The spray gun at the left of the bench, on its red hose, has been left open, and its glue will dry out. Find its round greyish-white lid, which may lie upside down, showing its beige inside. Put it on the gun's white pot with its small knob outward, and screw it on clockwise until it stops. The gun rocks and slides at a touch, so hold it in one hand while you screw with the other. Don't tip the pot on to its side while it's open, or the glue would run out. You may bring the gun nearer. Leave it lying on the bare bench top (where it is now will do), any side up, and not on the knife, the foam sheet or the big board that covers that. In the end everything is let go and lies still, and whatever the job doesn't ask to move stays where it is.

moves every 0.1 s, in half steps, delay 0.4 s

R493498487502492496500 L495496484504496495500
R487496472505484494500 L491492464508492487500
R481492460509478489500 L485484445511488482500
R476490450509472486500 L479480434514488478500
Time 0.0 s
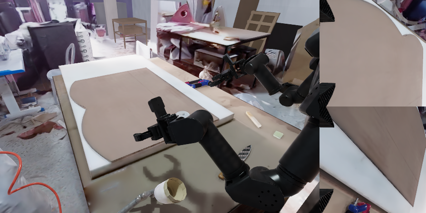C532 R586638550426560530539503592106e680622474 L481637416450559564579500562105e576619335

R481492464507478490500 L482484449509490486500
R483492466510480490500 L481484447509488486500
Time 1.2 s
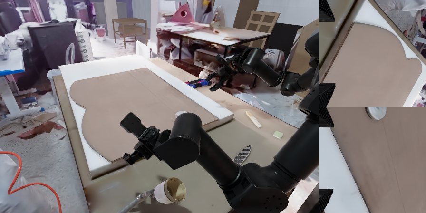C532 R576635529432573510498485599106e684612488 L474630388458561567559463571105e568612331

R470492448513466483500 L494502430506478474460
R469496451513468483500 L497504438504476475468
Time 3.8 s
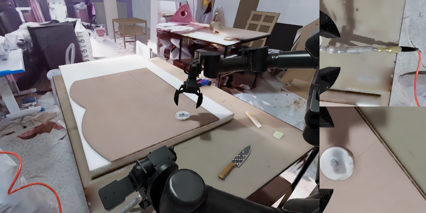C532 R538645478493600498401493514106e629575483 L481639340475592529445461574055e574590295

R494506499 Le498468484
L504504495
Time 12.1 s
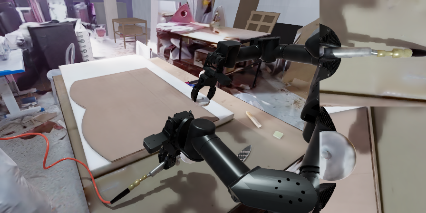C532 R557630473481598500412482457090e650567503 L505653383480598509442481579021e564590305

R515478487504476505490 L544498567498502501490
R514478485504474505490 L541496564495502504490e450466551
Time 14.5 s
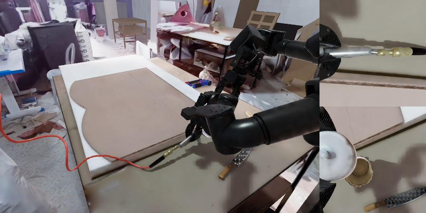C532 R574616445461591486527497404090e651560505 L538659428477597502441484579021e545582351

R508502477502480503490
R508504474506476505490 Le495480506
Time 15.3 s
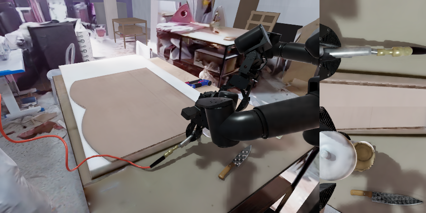C532 R577617433461590480562509422090e645561501 L539659428477597502442485580021e544578353

R508504480502484503490e501472502
R505502494505490504490
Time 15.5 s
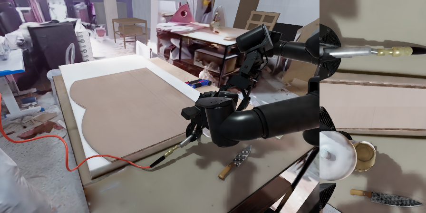C532 R577617432460590480564511424090e645560501 L539659428477597502442485580021e544578353

R503502498
hold
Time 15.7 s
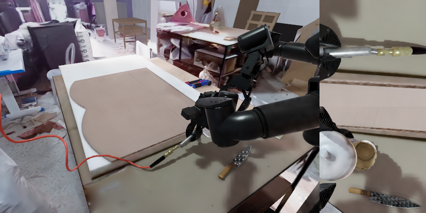C532 R578617431461589478568513428090e644560501 L539659428477597502442485580021e544578353

hold
hold
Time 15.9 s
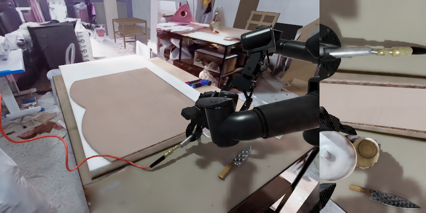C532 R578617429460589478571515432090e644557501 L539659428477597502442485580021e544578353

R505522514
R508540529497498500490
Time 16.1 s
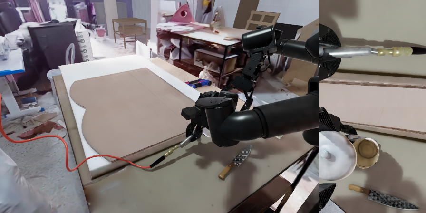C532 R578617429460589478572516432090e644557501 L539659428477597502442485580021e544578353

R516548533
R515546531496498498490e548510525
R503550518e532494517
R492552513
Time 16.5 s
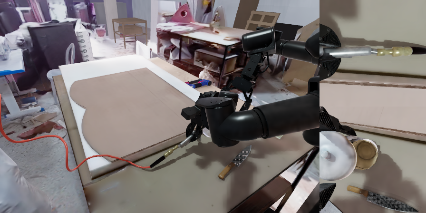C532 R578618430459589478572516433090e645558501 L539659428477597502442485580021e544578353

R492544499
R493534493
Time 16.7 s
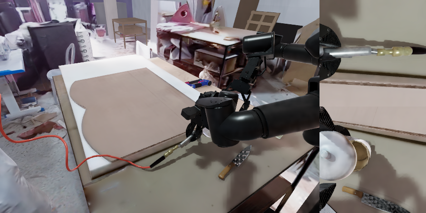C532 R579624434460588476573515433090e650564504 L539659428477597502442485580021e544578353

R491524491e493496497
R493520493e493490497
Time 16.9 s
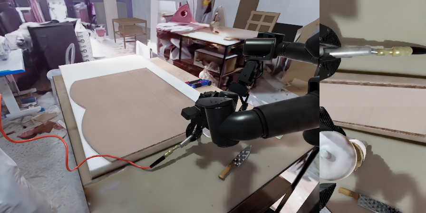C532 R578629437460588476573515433090e653563505 L539659428477597502442485580021e544578353

R492516499
R492516496
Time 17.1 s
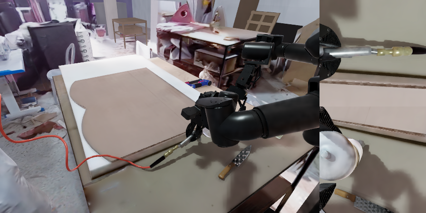C532 R577633437460589476573515433090e652565505 L539659428477597502442485580021e544578353

R491516494
R494516495
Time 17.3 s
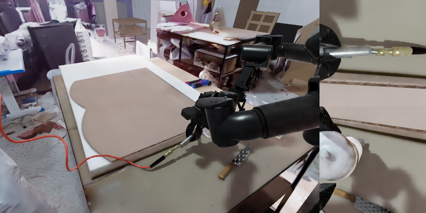C532 R577635436460588475573514433090e651565504 L539659428477597502442485580021e544578353

R494516495
R494516495
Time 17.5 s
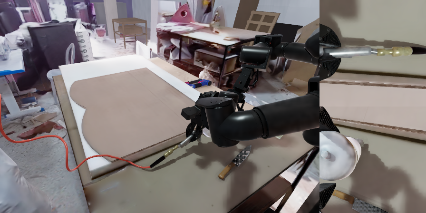C532 R576636436460589476573515433090e651565504 L539659428477597502442485580021e544578353

R496514495
R497516500e497496500
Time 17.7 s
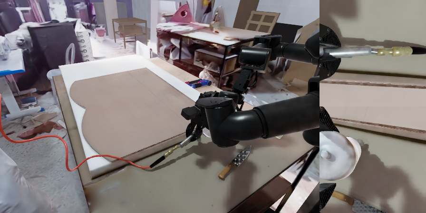C532 R575637435460589476573515433090e650565504 L539659428477597502442485580021e544578353

R496516501e496496498
R497514502
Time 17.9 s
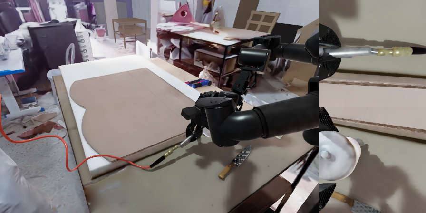C532 R574639435460588475573515434090e650566503 L539659428477597502442485580021e544578353

R500510503
R500506503
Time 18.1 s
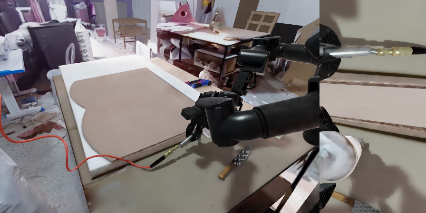C532 R573640434460588475573514433090e649566503 L539659428477597502442485580021e544578353

R501506504
R501506504
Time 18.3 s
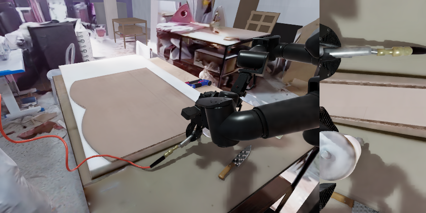C532 R573641434460588475573514434090e649566503 L539659428477597502442485580021e544578353

R502504503
R502504503
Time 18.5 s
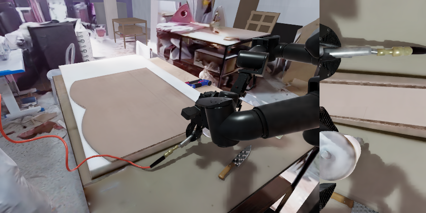C532 R572641434460588475573514434090e648566503 L539659428477597502442485580021e544578353

R501504502
R501504502
R501504502
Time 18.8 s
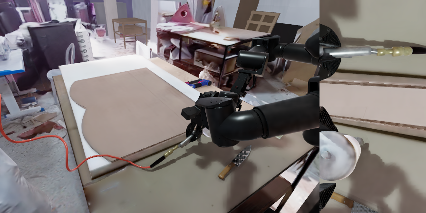C532 R572641434460588475573514434090e648566503 L539659428477597502442485580021e544578353

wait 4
R501502502492514496506
R498504501483526493500
R497504500480532492500
R494504499480534492500
R493500497481532494506
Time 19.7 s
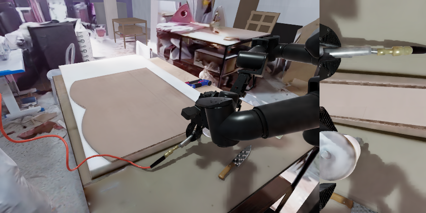C532 R572642434460588475572513432090e648567503 L539659428477597502442485580021e544578353

R492500499481532494500
R492500499481532494500
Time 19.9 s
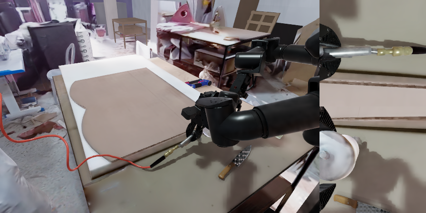C532 R572642434460588474565507424091e650569503 L539659428477597502442485580021e544578353

R493498500481532494500
R493496500482534496500
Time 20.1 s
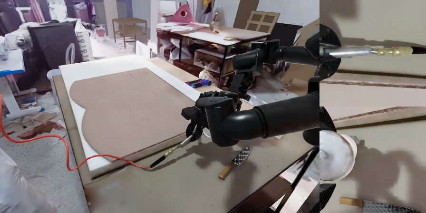C532 R572643434460588473556500417091e651571503 L539659428477597502442485580021e544577353

R494496502482534496500
R494496502482534496500
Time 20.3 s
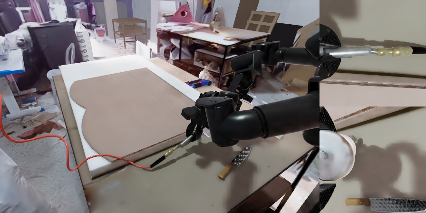C532 R572643434459587472546493411092e653574503 L539659428477597502442485580021e544577353

R494498502482534496500
R492498503484534495500
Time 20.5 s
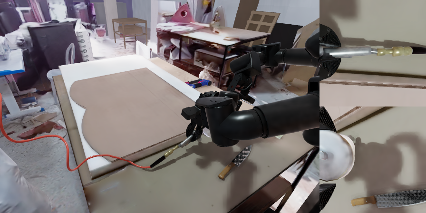C532 R572643434458586471535486407092e655576504 L539659428477597502442485580021e544577353

R492498503484534495500
R492496503485534496500
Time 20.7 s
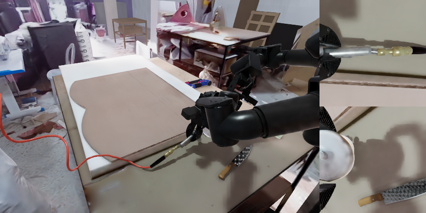C532 R572643434457585471523479405092e658578504 L539659428477597502442485580021e544577353

R495496504484534495500
R495496504484534495500
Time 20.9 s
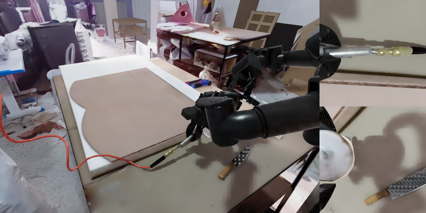C532 R572644434456585471511473404092e660580505 L539659428477597502442485580021e544577353

R495496504485534493500
R495496504485534493500
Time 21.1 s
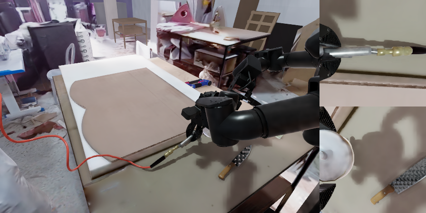C532 R572644434454584471499467406092e663582504 L539659428477597502442485580021e544577353

R496496505484534495500
R496496505483534493500
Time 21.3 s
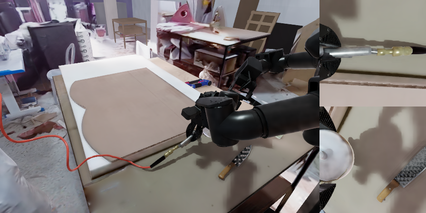C532 R572644434453584472487462409091e665585504 L539659428477597502442485580021e544577353

R496496505483534493500
R495496506483534493500
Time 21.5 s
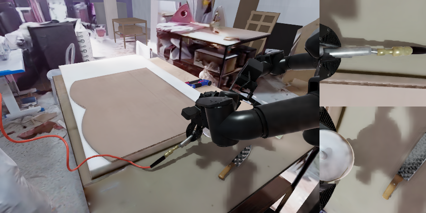C532 R571644434452584473475458413091e667587504 L539659428477597502442485580021e544577353

R495496506483534493500
R496492508490522497500e515522489
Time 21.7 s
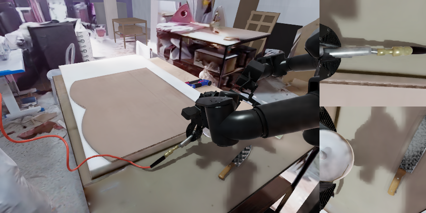C532 R571644434452583473464453419091e669590503 L539659428477597502442485580021e544577353

R499490508498508501506e511512495
R499488508
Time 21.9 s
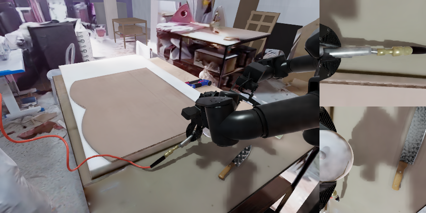C532 R571644434451583474456451425090e670591502 L539659428477597502442485580021e544577353

R499484508 L498502497
R499482508 L496502498
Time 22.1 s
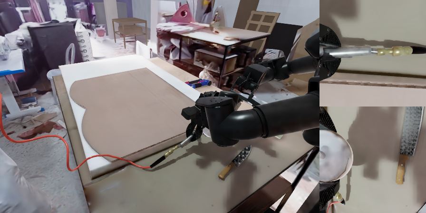C532 R571644434451583474445447435089e672594501 L539659428477597502442485580021e544577353

R499480508 L493502497
R497480507 L492502496
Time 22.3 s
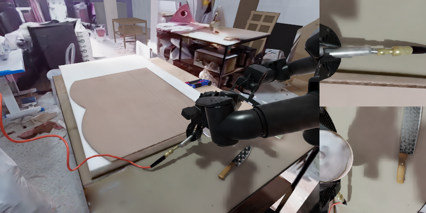C532 R572644434450583474444447436089e673596501 L539659428477597502442485580021e544577353

R495480506 L488502494
R492480506 L488502494
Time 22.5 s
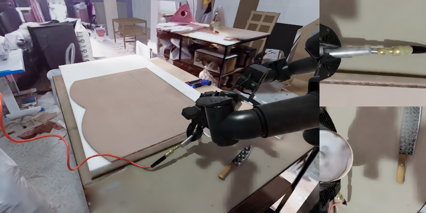C532 R572644434451583475444447436089e674595501 L540659429477597502443485581021e544577354

R491480504 L487502492
R491482504 L487502492
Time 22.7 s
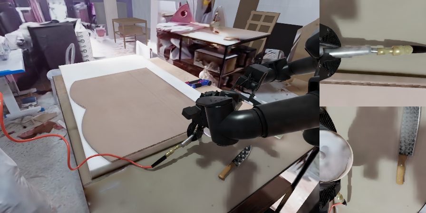C532 R573644435451583475444448436089e674595501 L540659429478597502443485581021e544577354

R491482504 L487502492
R491480504 L487502492
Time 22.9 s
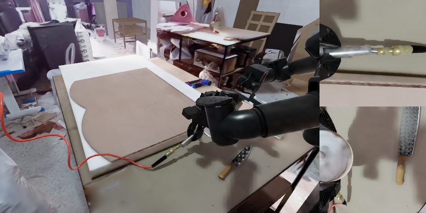C532 R573644435451584475444448436088e674595501 L541659429478597502443485581021e544577354

R491480504 L487502492
R491482504 L487502492
R491480504 L487502492
R491480504 L487502492
R491482504 L487502492
R491480504 L487502492
R491480504500502503517 L487502492
R491482504500502503517 L487502492
R491484504500502503514 L488502494
R497494502498502501506 L492502496
R498496501 L492502496
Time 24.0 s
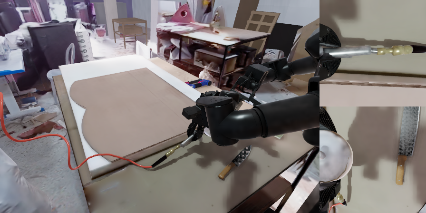C532 R573644435451584475444448436088e674595501 L541659429478597502443485581021e544577354

L492502496
L492502496
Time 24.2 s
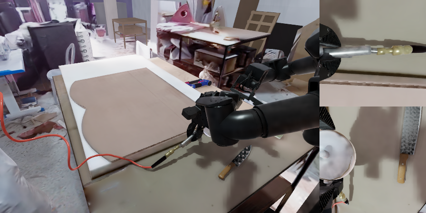C532 R572642435450583475444447436102e674595501 L540659428477597502443485581021e544577354

L492502496
R512482506 L492502496
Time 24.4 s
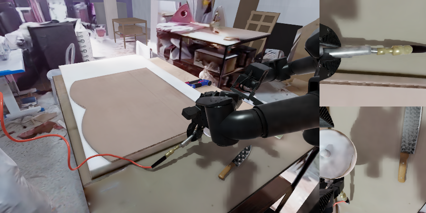C532 R572642435450583475444447437106e674595501 L540659428477597502443485581021e544577354

R523464511 L492502496
R530448520 L492502496
R533442525 L492502496
R529446523 L492502496
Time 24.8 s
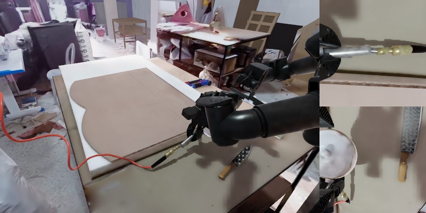C532 R573641435450583475443447437106e674594502 L540659428477597502443485581021e544577354

R530456535 L482492486505500504490
R534464550 L473482473510500507490
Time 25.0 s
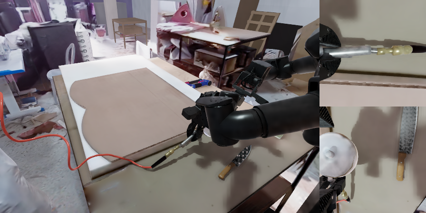C532 R575638436450583474443447437106e676593502 L540659428477597502443485581021e544577354

R529470553 L474476474512500506490
R529474553 L468472476520502510490
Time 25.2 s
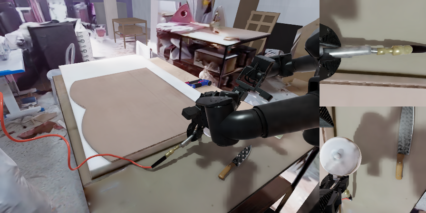C532 R579631439450583474443446438106e680589505 L540659428477597502443485581021e544577353

R531476557 L456468473528502514490
R528480559 L457470467525500514490
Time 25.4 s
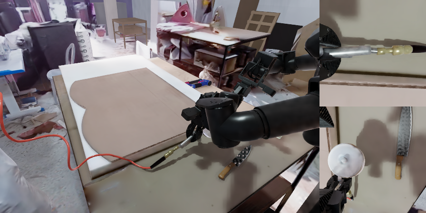C532 R582628441450583474443446437106e683587506 L539659427477597503443484581021e544577352

R526480560 L462482468524502512490
R531480564 L458490469528502514490
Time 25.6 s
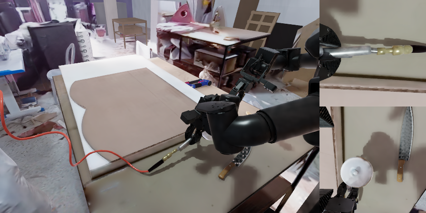C532 R586625447450583474443446437106e690582508 L536658422474596507443479580021e544576343

R527480562 L458494466524500512490
R527480562 L460496465524502512490
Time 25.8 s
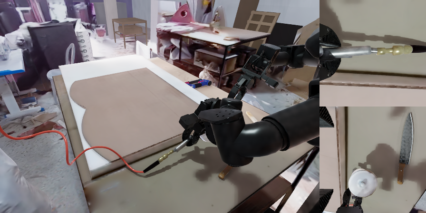C532 R589622453450583474444446437106e696578509 L531656417470594515445470578021e545576333

R530478562 L457496464525502514490
R527480562 L459494463522500514490
